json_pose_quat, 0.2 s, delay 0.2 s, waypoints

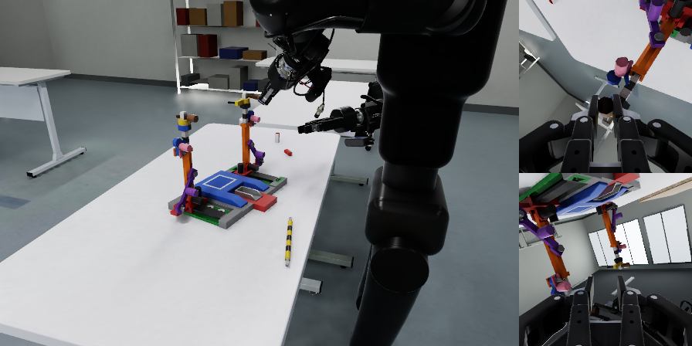R 288 -91 158, 63 77 -7, -72 63 29, 30. L 393 -39 250, 59 -54 -60, 20 82 -54, 17. Camera 28 912 470, 34 -85 -40, -93 -37 0
{"right": {"position": [0.288, -0.091, 0.158], "rotation": [0.566, -0.212, 0.702, 0.378], "gripper": 0.030}, "left": {"position": [0.393, -0.039, 0.250], "rotation": [0.330, 0.000, 0.895, -0.301], "gripper": 0.017}}

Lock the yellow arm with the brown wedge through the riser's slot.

{"right": {"position": [0.288, -0.090, 0.157], "rotation": [0.566, -0.214, 0.702, 0.376], "gripper": 0.032}, "left": {"position": [0.387, -0.036, 0.248], "rotation": [0.328, 0.001, 0.896, -0.300], "gripper": 0.000}}
